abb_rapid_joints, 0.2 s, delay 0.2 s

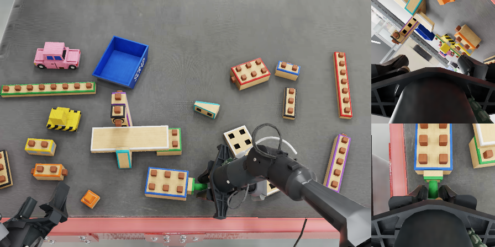R joints 23 88 -46 36 39 96, 241 -82 47, 8 47 -88, 99 -13 2, 17. L joints -3 19 -7 -20 12 -21, 203 251 128, 93 -17 -32, -8 77 -64, 86. Camera -6 -4 840, 46 -5 -88, -4 -100 3
T_ROB_R: MoveAbsJ [23.3,87.7,-45.6,36.4,39.4,95.9], vmax, fine, tool0;
T_ROB_R: g_MoveTo 17.4;
T_ROB_L: MoveAbsJ [-3.1,18.9,-6.5,-20.4,11.6,-20.8], vmax, fine, tool0;
T_ROB_L: g_MoveTo 85.8;

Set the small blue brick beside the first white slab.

T_ROB_R: MoveAbsJ [25.9,84.0,-47.4,28.9,39.0,99.7], vmax, fine, tool0;
T_ROB_R: g_MoveTo 0.0;
T_ROB_L: MoveAbsJ [-4.9,26.9,-11.5,-27.8,15.8,-31.7], vmax, fine, tool0;
